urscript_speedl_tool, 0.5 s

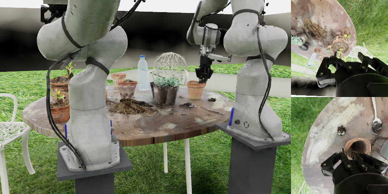R 345 268 1508, -12 99 -9, -83 -15 -54, 27. L -341 -24 1068, -12 90 42, -94 2 -33, 88. Camera 358, 0 23 97, 100 0 0

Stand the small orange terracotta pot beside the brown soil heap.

speedl(in_tool([0.003, 0.006, -0.022, 0.00, 0.01, 0.00]), a=5) # right
rq_move(254) # right
speedl(in_tool([0.000, 0.000, 0.000, 0.00, 0.00, 0.00]), a=5) # left
rq_move(1) # left
